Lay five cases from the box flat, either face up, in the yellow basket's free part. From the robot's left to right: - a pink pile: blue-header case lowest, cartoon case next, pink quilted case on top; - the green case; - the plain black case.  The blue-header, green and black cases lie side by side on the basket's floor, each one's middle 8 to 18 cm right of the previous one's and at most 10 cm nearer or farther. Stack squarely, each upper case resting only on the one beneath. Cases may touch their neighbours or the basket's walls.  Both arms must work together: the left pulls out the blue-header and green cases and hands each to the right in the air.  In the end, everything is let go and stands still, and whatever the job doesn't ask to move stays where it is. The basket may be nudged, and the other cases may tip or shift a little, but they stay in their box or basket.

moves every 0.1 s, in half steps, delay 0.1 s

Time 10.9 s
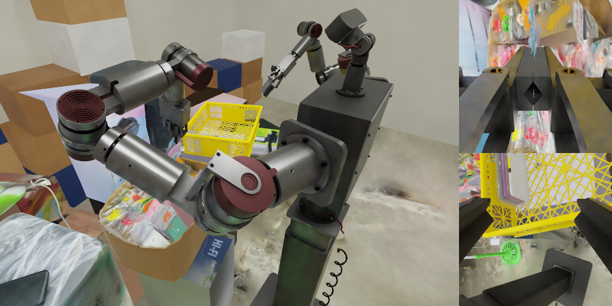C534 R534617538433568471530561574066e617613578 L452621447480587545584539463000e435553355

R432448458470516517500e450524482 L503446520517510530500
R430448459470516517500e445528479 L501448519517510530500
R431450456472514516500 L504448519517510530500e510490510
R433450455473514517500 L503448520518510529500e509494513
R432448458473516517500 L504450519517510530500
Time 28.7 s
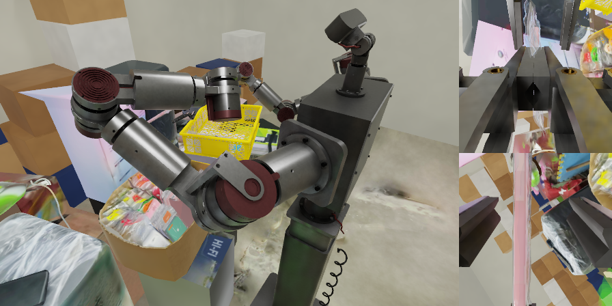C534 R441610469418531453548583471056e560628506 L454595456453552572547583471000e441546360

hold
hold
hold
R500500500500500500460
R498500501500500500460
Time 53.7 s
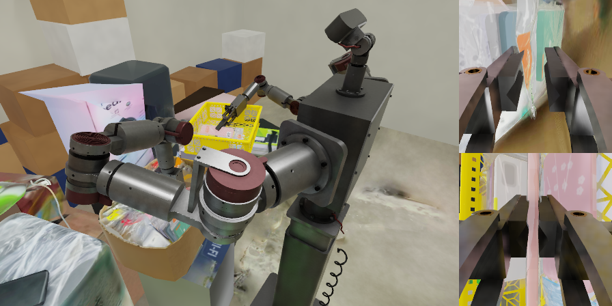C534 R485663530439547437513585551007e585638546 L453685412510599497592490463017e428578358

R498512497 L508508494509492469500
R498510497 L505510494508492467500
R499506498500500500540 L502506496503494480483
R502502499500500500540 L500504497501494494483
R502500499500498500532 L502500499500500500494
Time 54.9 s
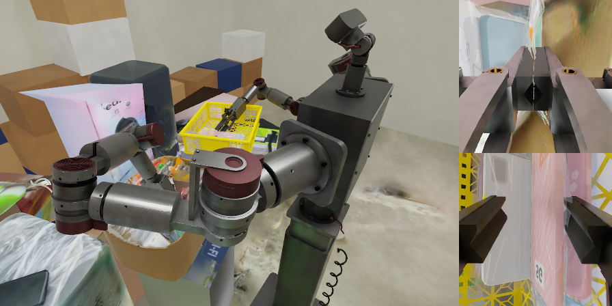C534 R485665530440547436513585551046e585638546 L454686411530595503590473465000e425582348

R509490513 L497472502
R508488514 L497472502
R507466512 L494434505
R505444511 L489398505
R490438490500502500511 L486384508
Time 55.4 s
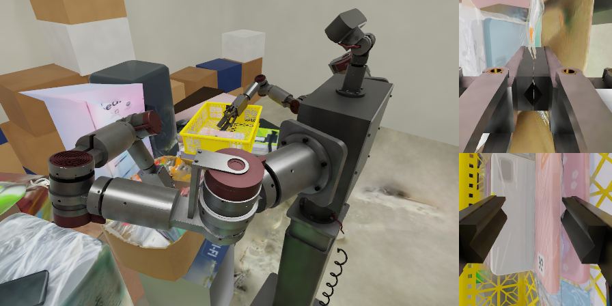C534 R487659532440548436514585551046e584637547 L453672412530595503590473465000e425577347

R476440471497504500511 L488384507
R479460471496504501507 L494418505504500502500
R486478481 L500454503
R491488487497504500500 L503470498504500505500
R491488487497504500500 L503470498504500505500
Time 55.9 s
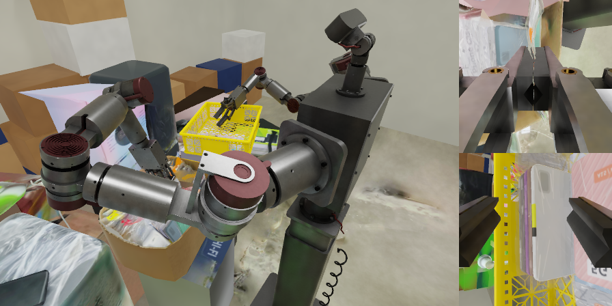C534 R483649527438547437516586548056e581635546 L452654412529596505590475465000e427569345

R491488487497504500500 L503470498504500505500
R491490487496504498500 L503470498
R491490487496504498500 L502470496504500505500
R492488489 L503472498504500505500
R492488486496504501500 L506474495505502506500
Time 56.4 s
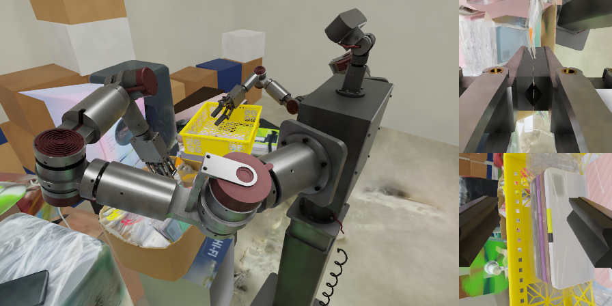C534 R481646524436546438519587545056e580636543 L453646411525597508591479465000e427565342

R489488485494504499500 L511476492506502508500
R489488485496504498500 L510476490509500509500
R489486485497504500500 L511476492509500509500
R488486484496504501500 L511476492507502510500
R488486484494504499500 L511474492507502510500
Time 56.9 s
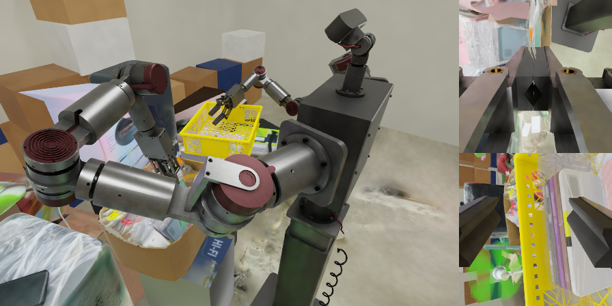C534 R478642521434543439521589540056e578637540 L456640408518598513592488463000e428562336

R492488486496504498500 L510476493507500510500
R480474473493508498500 L516458495514502519500
R468460456488514497500 L525438497521504529500
R465454449486514498500 L515434524524508532500
R465454449486514498500 L501440552522508533500
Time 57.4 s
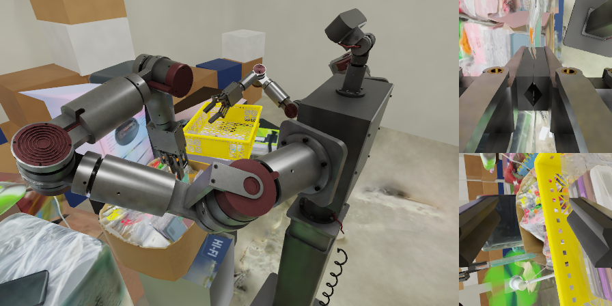C534 R472635513429540442528592529056e575637534 L461629409500597526592511462000e431556334

R463454450486514498500 L497444567522508533500
R462454448486514498500 L496446570522510533500e521464549
R464454447486516498500 L496446570519510533500e523468552
R465452449488516497500 L496448570519508533500
R465454449488514497500 L496448570519508533500
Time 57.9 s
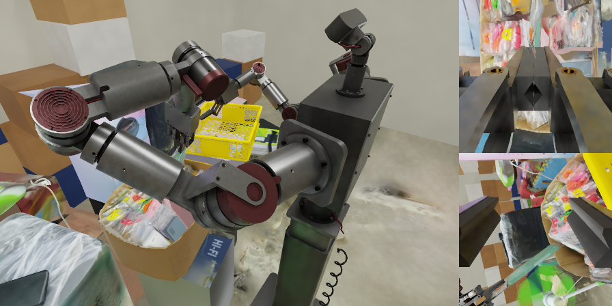C534 R462624501422536449535593511056e570637523 L459615426474586544581544462000e437546344

R465452449486514498500 L498446568519510533500
R464452447486514498500 L496446570522508533500
R464452447488514497500 L496448570522508533500e527486554
R464450447488514497500 L498448568519508533500e525492558
R465450449487514499500 L500450567518508531500
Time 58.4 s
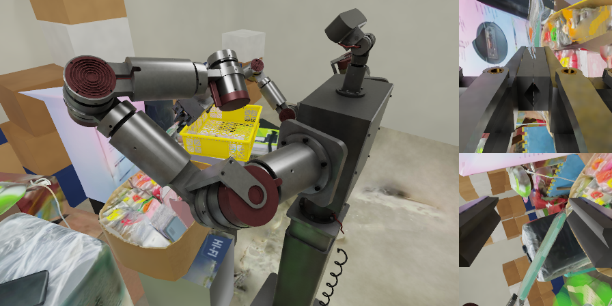C534 R453612489416533456539592493056e564632513 L458600444455565562562572469000e445539355

R467450448486514498500e481478474 L498448568519508533500
R465452446488514497500e480474480 L498448568519508533500
R472460461492512499500 L500460554514506527500
R479470468494508499500 L500472540511504519500e507518540
R490484483 L500486520505504511500e499518526
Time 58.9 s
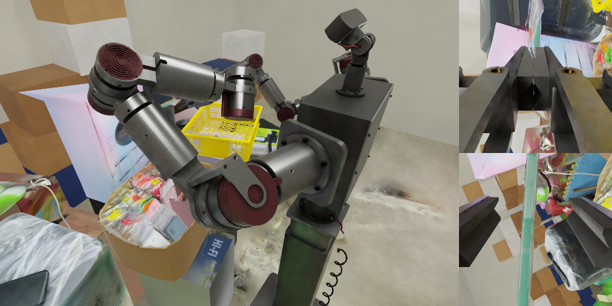C534 R445601479412530463539589479056e560627506 L457588459445542572540589479000e451538365

R497494492e499498508 L502502506
Re499502513
hold
hold
hold
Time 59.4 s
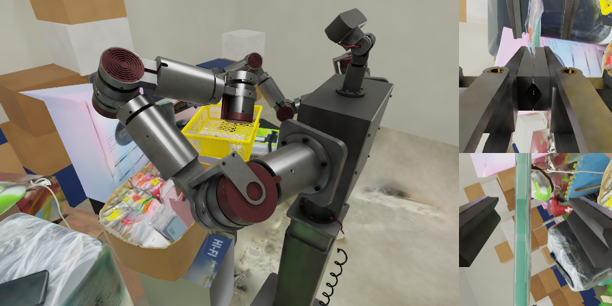C534 R445601477412530463539590479056e559626506 L457589460445541573539590478000e450540367

R500500500500500500460
R500500500500500500460
R500500500500500500460
R500500500500500500476
R500500500500500500491
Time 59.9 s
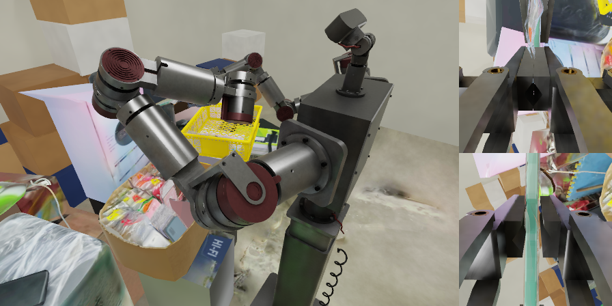C534 R444600477412529463539590478007e559626506 L457589460445542573539589478000e450540367

R500500500500500500495
R500500500500500500495
hold
L500498500500500500540
L500500500500500500540
L500500500502498499540
L500502500500498500540
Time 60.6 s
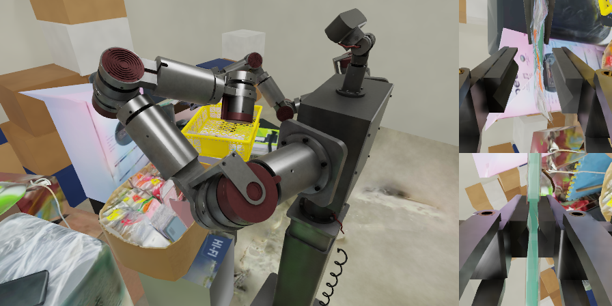C534 R444600477412529463539590479006e559626506 L457589460445541573539590479042e450540367

L500502500500500500540
L500500500500500500526
L499500498500500500510
hold
hold
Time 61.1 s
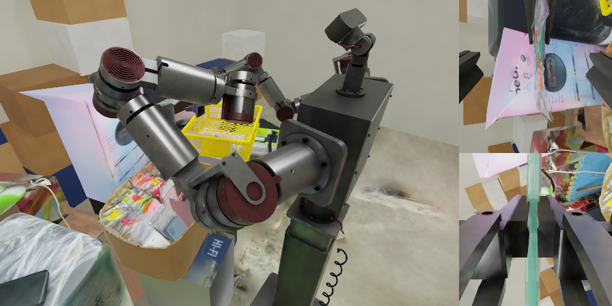C534 R444600477412529463539590479005e559626507 L457589460445541573539590479081e451540368

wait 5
R501504504e501500502
R500516517503498498496e501502509
R502528533509498496496e501500519
R506542552515496494496e501500529
R510552567519494491496e503500538
R515560581519494491496e505502544
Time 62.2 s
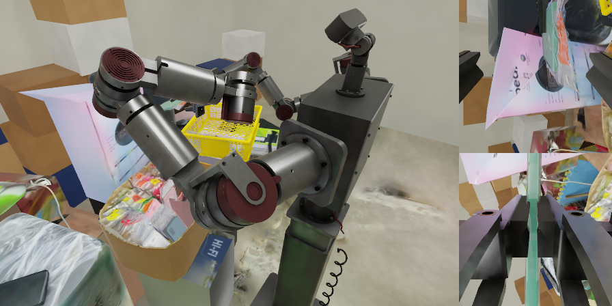C534 R446608486415537463543590491005e560626512 L457589460445541573539590479081e451540367

R523562589521492492496e508502551
R531566596523488491496e510500557
R539566600523484491496e512498561
R548562603521484492496e516496563
R557556605520482493496e521496566
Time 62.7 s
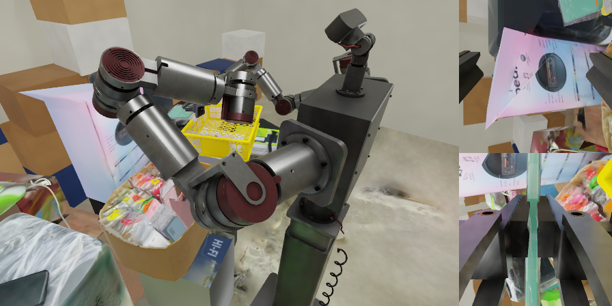C534 R455625510423551462548586517005e563626526 L457589460445541573539590479081e451540367

R564548602521480495496e522494568
R571538597519478499496e527494567
R576530591516476501495e530494565
R580522585514476502495e532492564
R579514578514476505495e534490560
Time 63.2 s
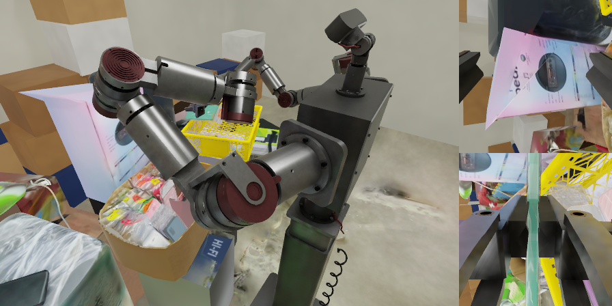C534 R473634533432558455541581542006e569625542 L457589460445541573539590479081e451540367

R578506569513478508495e535492554
R576500561511480509495e534492550
R572496554510480510495e533490545
R566492546507482510495e531490539
R556490536504484509495e526490533
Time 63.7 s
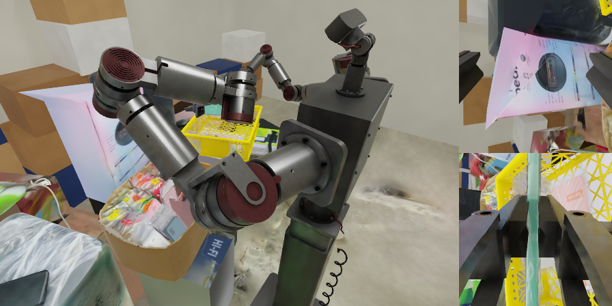C534 R492634547437558448524578558006e577623553 L457589460445541573539590479081e451540367

R546492529504488509495e522492523
R533492521505492506495e517496517
R518496511e510498510
R508498507e504498505
hold
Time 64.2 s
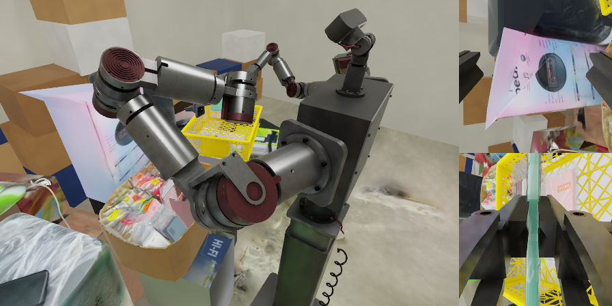C534 R499633551438556445516577561006e581621558 L457589460445541573539590479081e450540368

hold
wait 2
L499516506499498496500e499506508
L497562520497496490500e493528528
L498622531494494482500e486558552
L509680533491494474500e484588569
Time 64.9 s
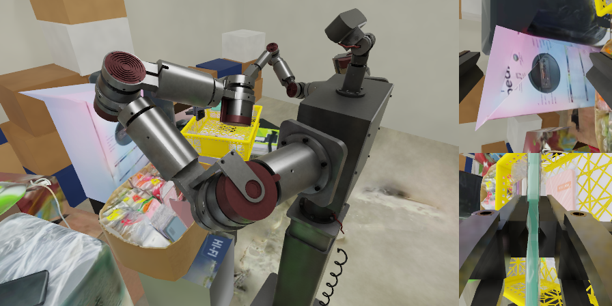C534 R499633551438556445516577561006e581621558 L456600464446545571546587479081e450547373

L525722524489494468500e485612575
L543744508485496466500e492628570
L562742487484498467500e498634558
L574718468486500471500e506624545
L570674461487502475500e510602530
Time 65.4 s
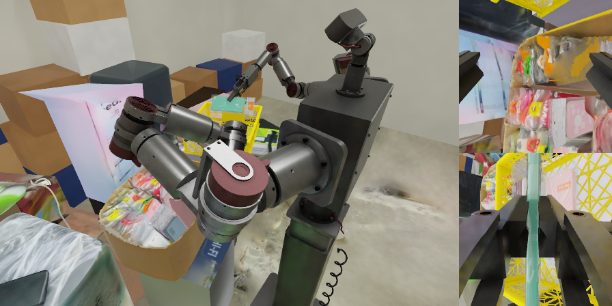C534 R499633551438556445516577561006e581621558 L467657465459565564569568475081e448572387

L550608471491502484500e508564514
L522544486495500494500e505528506
L505510496
hold
hold
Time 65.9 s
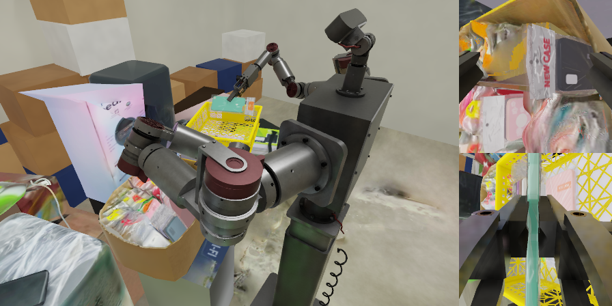C534 R499633551438556445516577561006e581621558 L474671461464571561574561472081e448584390

hold
R497510500 L494508505500500500460
R494522502 L486518508500500500460
R496522501 L486516505500500500460
R496522501 L488516504500500500461
R494526502 L486518505500500500475e489532488
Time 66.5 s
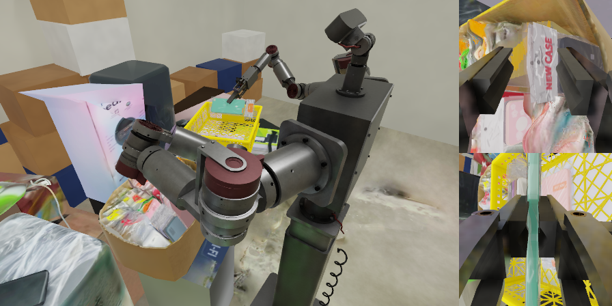C534 R499637552438556445516577562006e582623558 L471673463464571561574561472024e447586389

R496520501 L490516503500500500488e489532488
R496522501 L491520501
R493526500 L488522504
R494522499 L491518501
R494520499 L493516500
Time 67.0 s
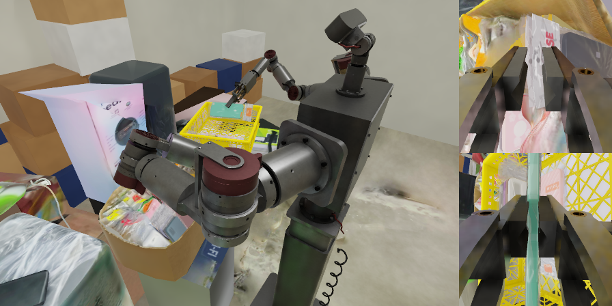C534 R497642553438556445516577561006e583625557 L469678464464571561574562472013e445591387

R491524501 L494518502e496528491
R494520502 L494516502e496528491
R496520501 L499514498
R497526500 L497510500
R497522500 L498508501
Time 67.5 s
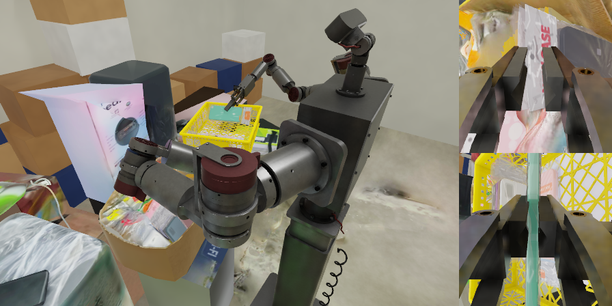C534 R496648553438556445515577561006e583627556 L467681464464571561574562472013e445595386

R498522497 L502506499
R498524497 L503506498
R498522497 L503504498e499520496
R498522497 L509502496495500486500e482506479
R496526495 L514502492490498473500
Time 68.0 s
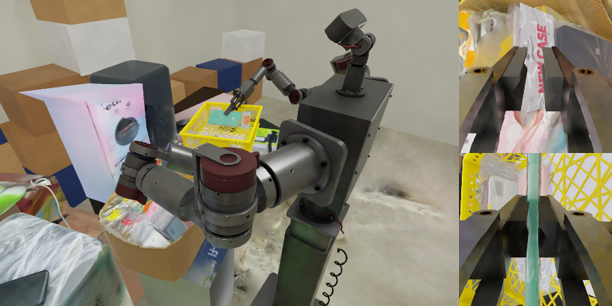C534 R495653553438556445516577561006e585629555 L469682464467573560575559470013e443596384

R498522494 L506500495492498476500
R498520494 L505496496492498476500
R496524495 L509498496489498471500
R496522495 L504494499492498479500
R498522494 L504496499493498480500
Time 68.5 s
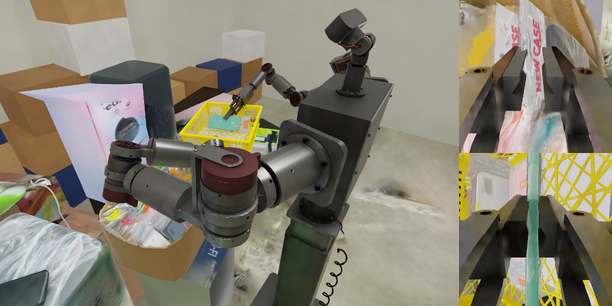C534 R494659552438556445516577561006e585632554 L472683462485584553587537467013e437592377

R497524492 L508500497491500474500e480492470
R497520492 L503496498495498479500e484496475
R497518492 L503502498493496478500
R497522492 L508506497489500471500
R497522492 L503506500488498467500
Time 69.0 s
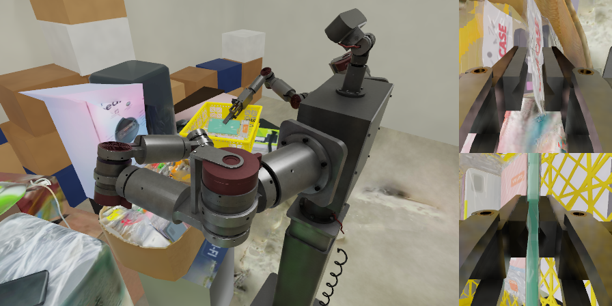C534 R493665550438556445516577561007e586634552 L474684461504589545592515463012e433589372

R498518494 L500508500489496468500
R499512496 L500510500489496468500
R500510497 L500512500486496468500
R500506497500500500540 L501506502492494479487
R499502498500500500540 L504502499497496492488
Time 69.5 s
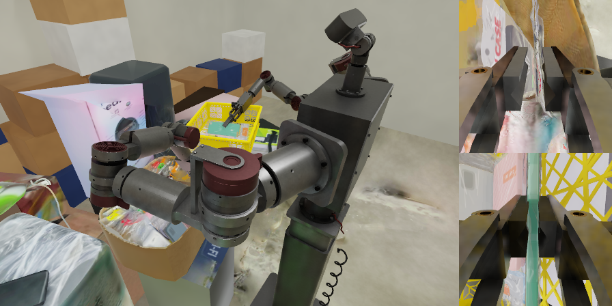C534 R493668549438556445516577561014e587635551 L473685462526589538593488465004e432588370

R499500498498500501540
R500500500500500500523
R500500500500500500510
hold
hold
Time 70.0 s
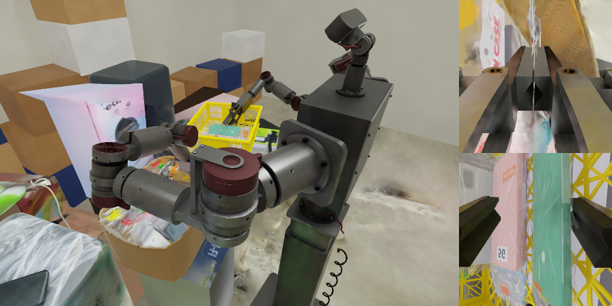C534 R493668549438556445516578561056e587635551 L473685462526589538593488465001e432588368

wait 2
R508488511 L495478494503500498500
R517476523 L492456489509500496500
R511450512 L483422483514498495500
R501428494 L475398479515498494500
R486426468497502500500 L473386483512500496500
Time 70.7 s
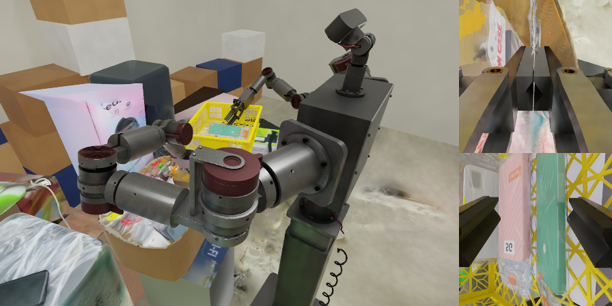C534 R495659550439556445517578561056e586634552 L472671458530585545592487463001e428585360

R477434448492506499500 L475386486508498497500
R480458455493506500500e487508482 L484418492504498499500
R488480474496504501500e499506491 L494454495502500503500
R493488483496502498500 L498470497
R493486483496502498500 L498470497
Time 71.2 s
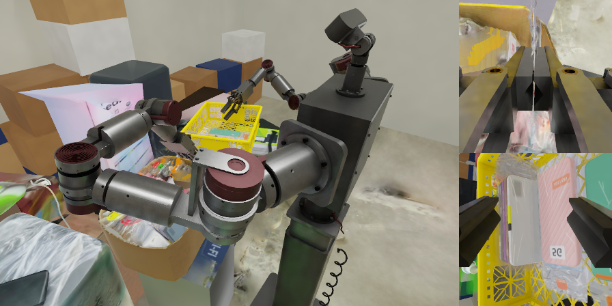C534 R491649542436554445521581555056e583633549 L469653455530583547592488463001e426578352

R491488481494504499500 L499470496501500502500
R491486481496504501500 L498470494502500503500
R494488482496504498500 L496470495
R493488483496504498500 L498472497501500504500
R493488483496504501500 L501472494
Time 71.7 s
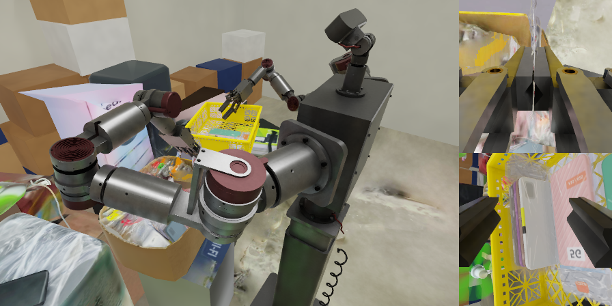C534 R489645538435552445524583551056e581634547 L468646454528583548592490463001e426574350

R493486483494504499500 L504472492502500506500
R493488483 L504472492502500506500
R491486481497502500500 L504472492504500505500
R491486481494504499500 L502472493504500505500
R493486483494504499500 L501472492503500508500
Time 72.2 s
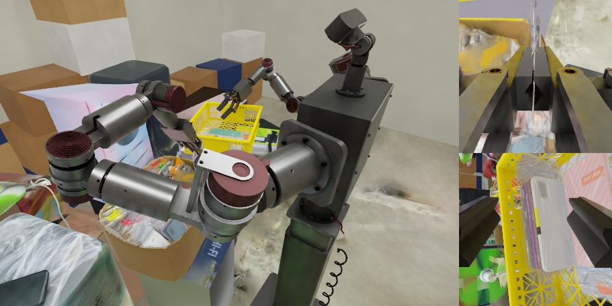C534 R487642533434551445527585546056e579635544 L470639452525583549593495463001e427570349

R493488483496504498500 L504470492503500508500
R493488483496504498500 L504472492502500506500
R491486481494504499500 L502472493502500506500
R491486481 L502472493503502508500
R491486481497504500500 L504470495504502509500
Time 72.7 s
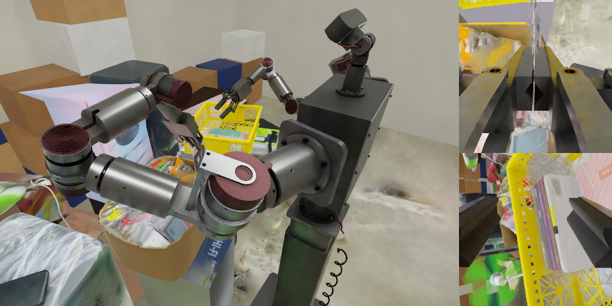C534 R486639529432549445529586541056e578635541 L471632450520584551593501463001e428566347

R493486483494504499500 L505470496504500509500
R491486481494504499500 L506470495505500506500
R491486481496504498500 L505470494505500506500
R491486481496504498500 L504470495504500509500
R492486486 L502474496503502508500
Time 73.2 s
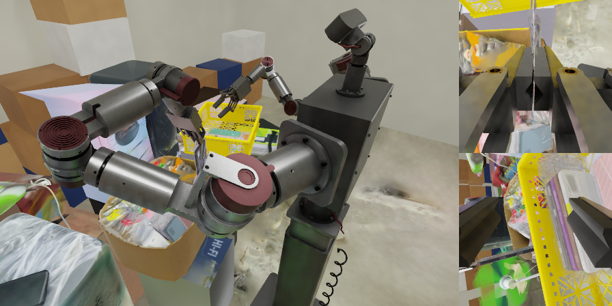C534 R484635525431548446533587536056e575635537 L472625448514583554593508463001e429561347

R484470465490508497500 L505458506509502519500e508482511
R474454444482514496500 L506442515515502531500e517468520
R469448431483514497500 L507438522519506536500
R469446431482514496500 L504440526519506536500
R469444431482514496500 L504442526519506536500
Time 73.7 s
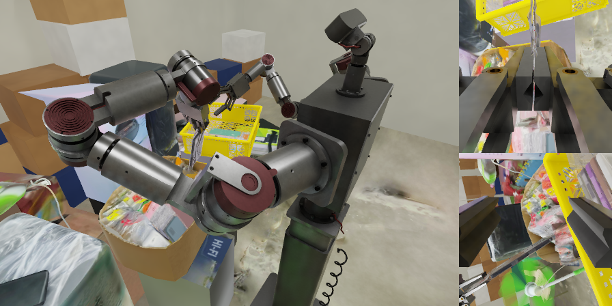C534 R477625512427544448541589519056e570634528 L473612452496577563587534464001e434553350

R469444431483514497500 L504442526519506536500
R469444431483514497500e477488455 L504442526518504534500
R469446431482516496500e477484458 L507442527518504534500e533472538
R470446432484516495500 L507442527517506537500e532478541
R470444432485514496500 L509444526517506537500
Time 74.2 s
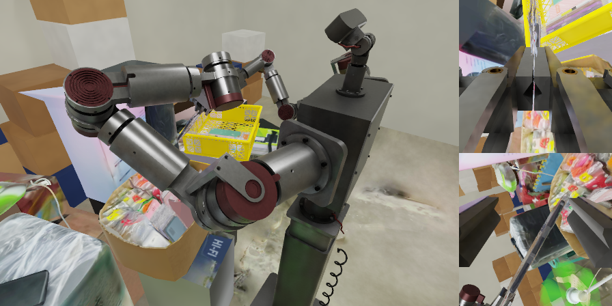C534 R469612496421540453547588496056e564631516 L474598458476562575570565469001e442544357

R469442431483514497500 L506444525518504534500
R471444430482514496500 L506442525518504534500
R477454442488510497500e487480485 L507454520516504528500
R484464457492508499500e491486504 L506466515511504522500e514502529
R491484484 L503484508505502511500e504510522
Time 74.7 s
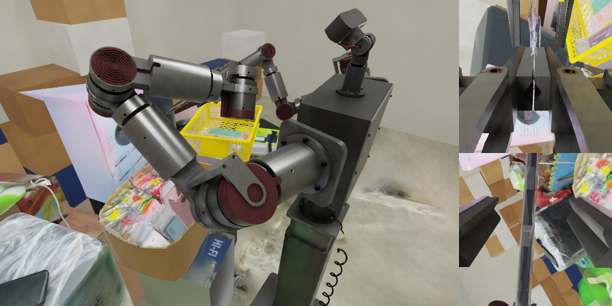C534 R463599480417537458548585479056e559625507 L475585463464542583548585478001e449539364

R498494494
hold
hold
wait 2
R500500500500500500460
R500500500500500500460
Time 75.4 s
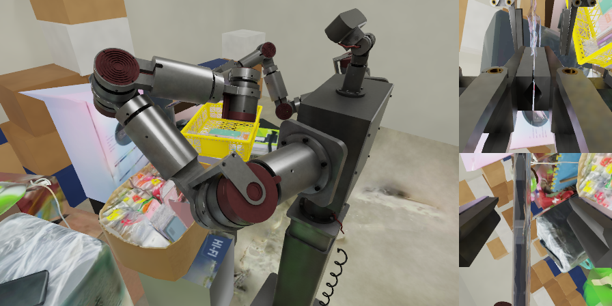C534 R462599480417537458548585478045e559625508 L475585464464541584548585479001e449540366

R500500500500500500460
R500500500500500500475
R500502500500500500490
R500502500500500500494
R500500500500500500494
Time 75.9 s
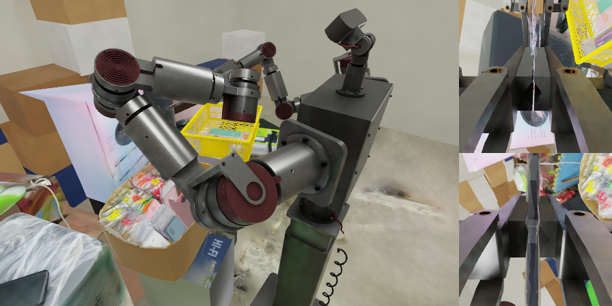C534 R462598481416536458548585478007e559625508 L476586464464542584548585478001e449540366

R500500500500500500495
L500500500500500500540
L500500500500500500540
L500500500500500500540
L500500500500500500540
L500500500500500500540
L500500500500500500526
